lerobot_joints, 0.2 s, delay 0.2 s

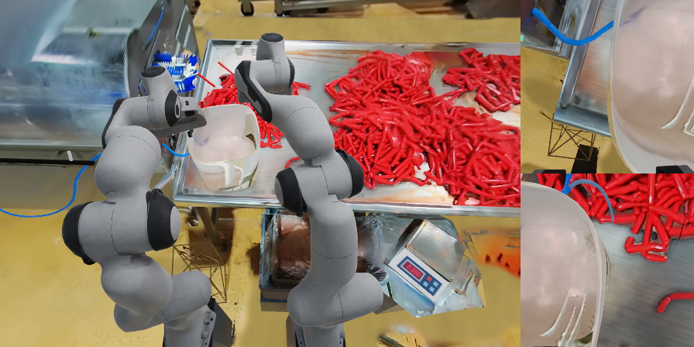R joints 11 32 3 -70 5 102 43, 691 -43 371, -3 11 -99, 25 -96 -12, 43. L joints 18 1 -15 -114 -3 113 34, 549 249 367, -4 -6 -100, 27 -96 5, 45. Camera -149 -47 1242, 52 2 -85, 0 -100 -2
{"right_j1.pos": 11.4, "right_j2.pos": 31.7, "right_j3.pos": 2.8, "right_j4.pos": -70.4, "right_j5.pos": 5.5, "right_j6.pos": 101.7, "right_j7.pos": 43.3, "right_grip.pos": 56, "left_j1.pos": 18.2, "left_j2.pos": 0.6, "left_j3.pos": -15.3, "left_j4.pos": -114.2, "left_j5.pos": -3.4, "left_j6.pos": 112.6, "left_j7.pos": 33.6, "left_grip.pos": 58}

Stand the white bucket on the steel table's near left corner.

{"done": true}
